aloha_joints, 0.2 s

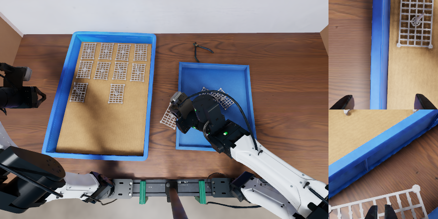R joints 37 73 40 -6 -13 -5, 272 -4 167, 48 63 -60, 76 -65 -7, 3. L joints 45 98 92 -66 18 42, 307 474 225, 43 -2 -90, -2 -100 1, 43. Camera 55 28 794, 34 0 -94, 0 -100 0
[0.788, 1.718, 1.605, -1.159, 0.315, 0.729, 0.47, 0.646, 1.277, 0.698, -0.097, -0.228, -0.079, 0.03]

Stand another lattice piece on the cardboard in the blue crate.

[0.789, 1.725, 1.612, -1.164, 0.323, 0.731, 0.48, 0.814, 1.493, 0.894, -0.069, -0.104, -0.007, 0.00]
